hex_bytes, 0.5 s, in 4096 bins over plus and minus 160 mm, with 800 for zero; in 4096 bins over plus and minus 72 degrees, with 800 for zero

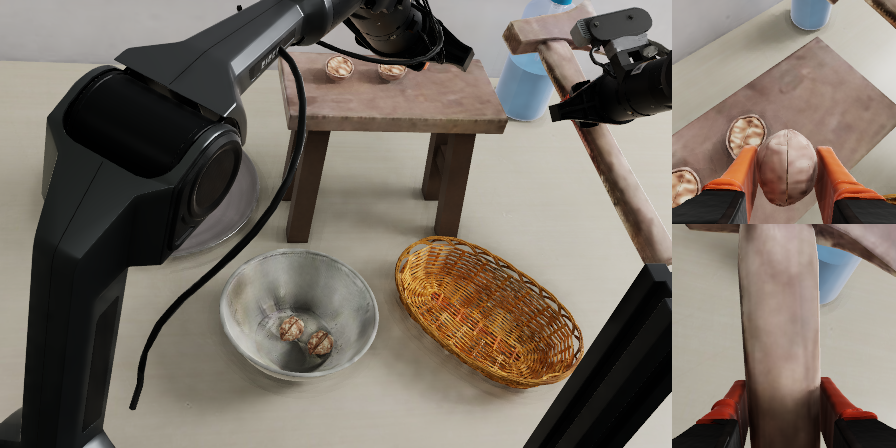R 394 532 776, -13 70 70, 93 -16 33, 38. L 142 434 699, 40 69 60, 84 -1 -54, 31. Camera 704, 10 71 70, 99 -14 0

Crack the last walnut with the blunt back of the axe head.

4E5756B0783F6548FFFFF80F80B7D27FD7E3801BE6
